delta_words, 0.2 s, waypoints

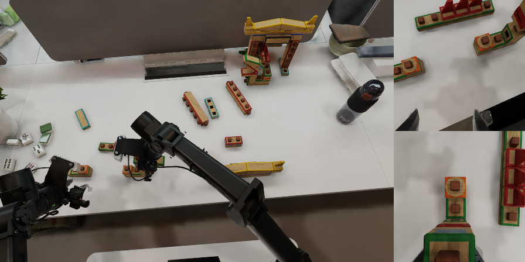R -192 773 291, -50 86 1, 1 0 100, 31. L -358 714 193, 16 83 54, 95 3 -32, 43. Camera 903, -2 89 46, 100 2 0

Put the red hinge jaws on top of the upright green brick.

R left 1 down 2 near 2 tipaway 0 close 11 L right 0 open 1
